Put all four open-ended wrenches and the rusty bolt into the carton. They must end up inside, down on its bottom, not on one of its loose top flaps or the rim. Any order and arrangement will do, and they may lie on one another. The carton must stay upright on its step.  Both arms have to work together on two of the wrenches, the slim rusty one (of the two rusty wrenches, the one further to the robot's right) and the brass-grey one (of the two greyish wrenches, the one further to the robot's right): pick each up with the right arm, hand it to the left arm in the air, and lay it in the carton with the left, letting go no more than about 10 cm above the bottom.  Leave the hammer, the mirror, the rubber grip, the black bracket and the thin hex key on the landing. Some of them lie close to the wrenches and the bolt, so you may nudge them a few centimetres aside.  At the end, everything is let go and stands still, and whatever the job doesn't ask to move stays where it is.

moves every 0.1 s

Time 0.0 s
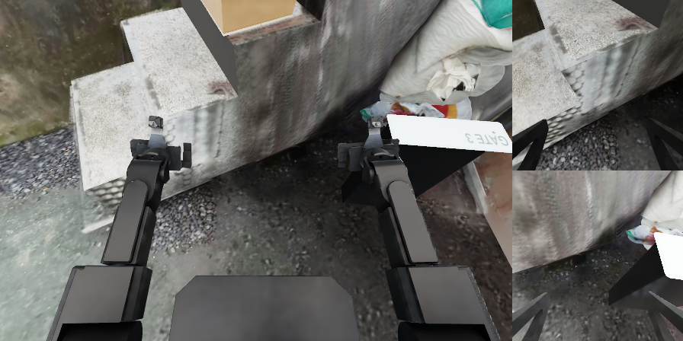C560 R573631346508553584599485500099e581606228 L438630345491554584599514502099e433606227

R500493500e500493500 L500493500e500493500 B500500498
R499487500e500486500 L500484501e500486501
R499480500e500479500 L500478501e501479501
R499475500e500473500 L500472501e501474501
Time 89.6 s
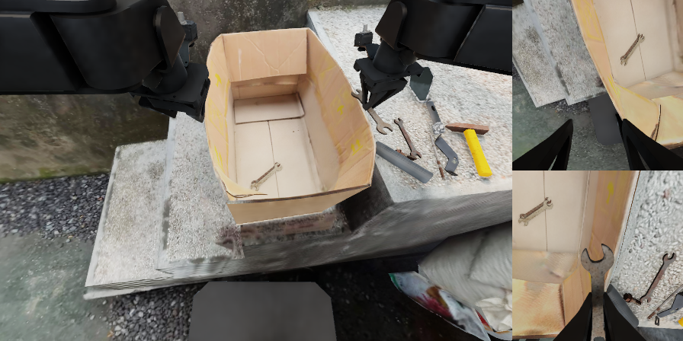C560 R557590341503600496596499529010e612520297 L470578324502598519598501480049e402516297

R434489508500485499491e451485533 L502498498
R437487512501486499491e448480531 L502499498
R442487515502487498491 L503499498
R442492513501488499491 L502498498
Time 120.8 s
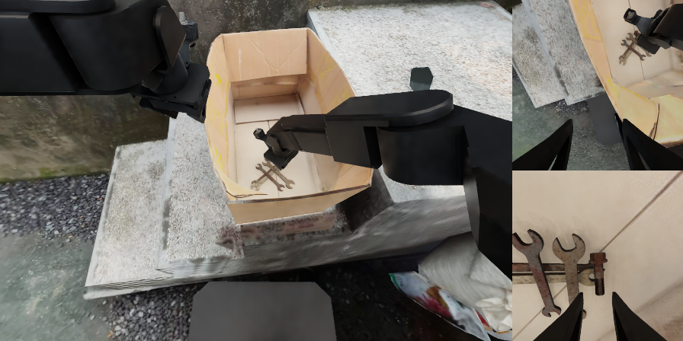C560 R523661349511599506566488574029e556558307 L471578324503598519598501479050e402516297

hold
hold
R500485501
R500472501
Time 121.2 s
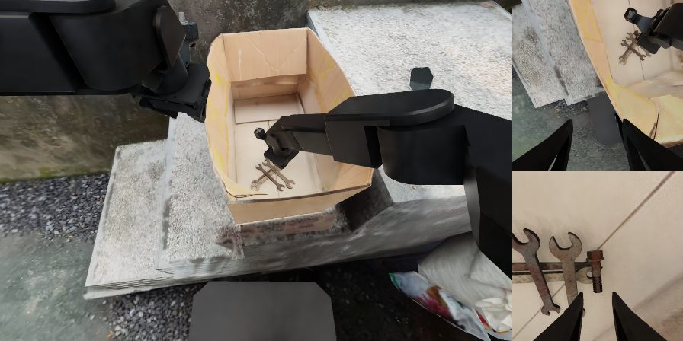C560 R523659349513599505567487573029e557556307 L471578324503598519598501479050e402516297

R497452499
R500439502
R498431500500498503500
R495429496499498503500e538463505
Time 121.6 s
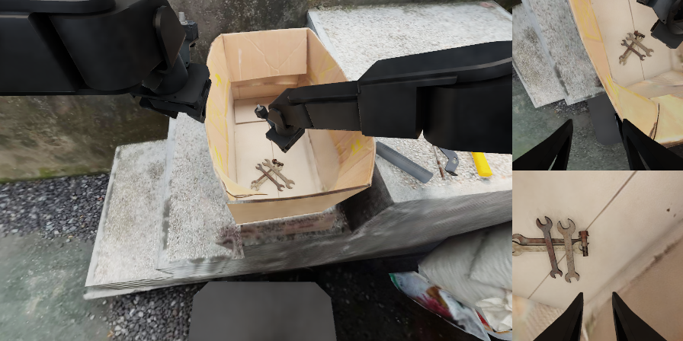C560 R524636351514599506567486573029e569543311 L471578324503598519598501479050e402516297

R494428493499498503500e535464502
R495429495501498503500
R498427496500498502500
R497425498500498502500
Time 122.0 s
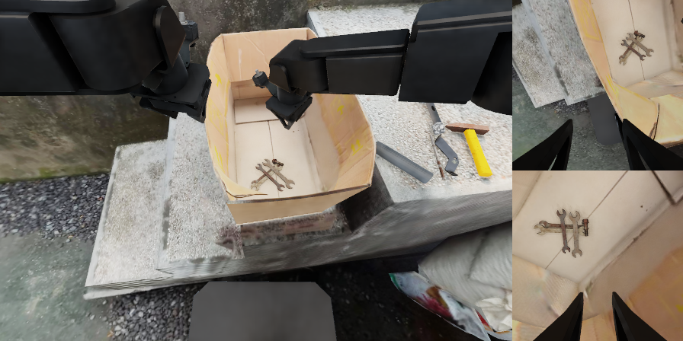C560 R523608350513599506566487574029e578528312 L471578324503598519598501479050e402516297

R499431498
R500436497
R501449496e508457496
R502459497e504459496
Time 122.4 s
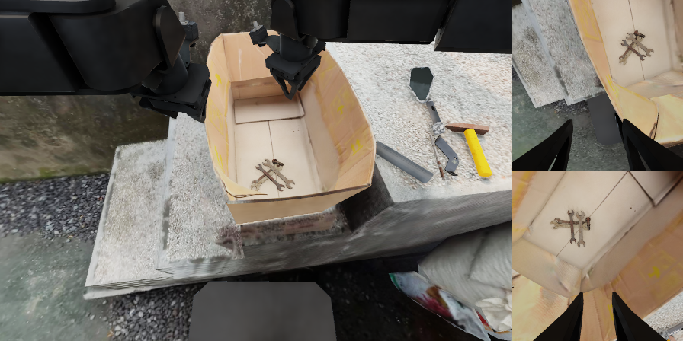C560 R521585351510599506566489574029e581514312 L471578324503598519598501479050e402516297

R506478498
R505497495
R506508492
R506507492
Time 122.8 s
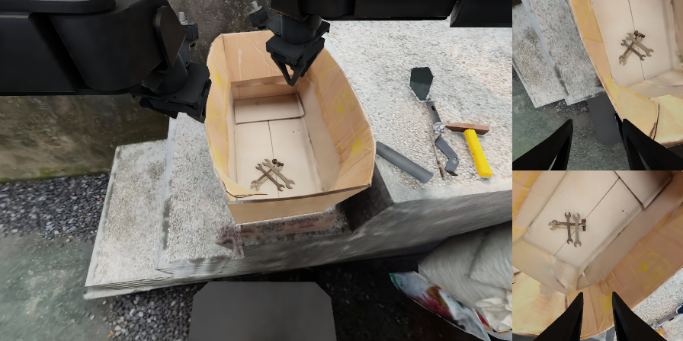C560 R521580352511599509566486574029e581508311 L471578324503598519598501479050e402516297

R505506493
R505506494
R506506494
R506506494
R506506494
R506506494
R506506494
R504504494
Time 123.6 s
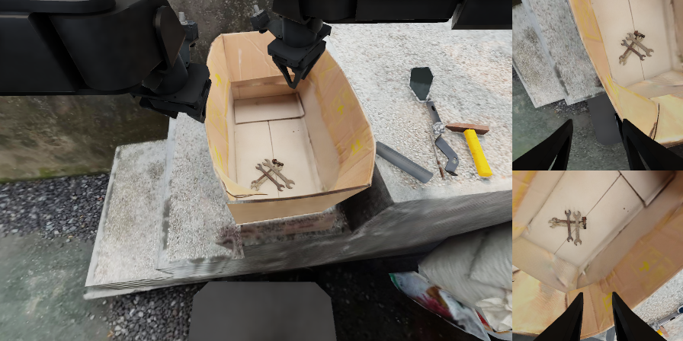C560 R522581351511599507566487574029e582508311 L471578324503598519598501479050e402516297

R502502497
R500501498
hold
hold
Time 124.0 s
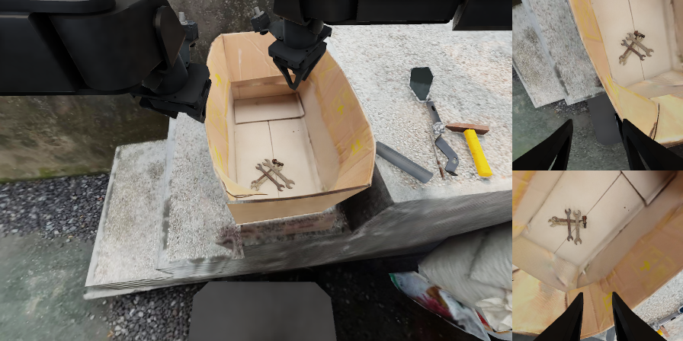C560 R522581350512599507566487574029e582508311 L471578324503598519598501479050e402516297

hold
hold
hold
hold
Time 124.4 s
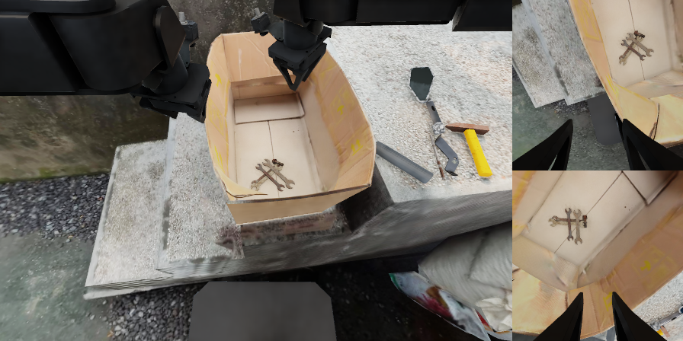C560 R522581350512599507566487574029e582508311 L471578324503598519598501479050e402516297

hold
hold
hold
hold
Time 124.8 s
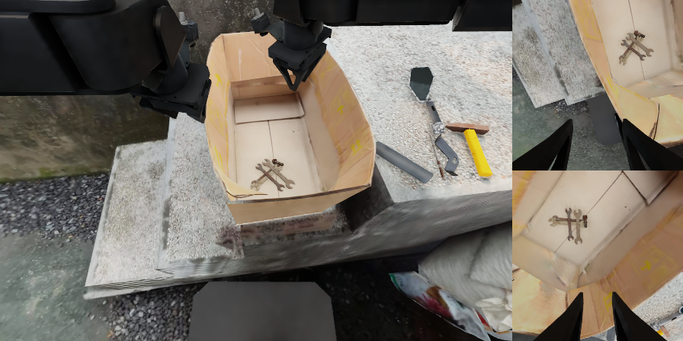C560 R522581350512599507566487574029e582508311 L471578324503598519598501479050e402516297

done
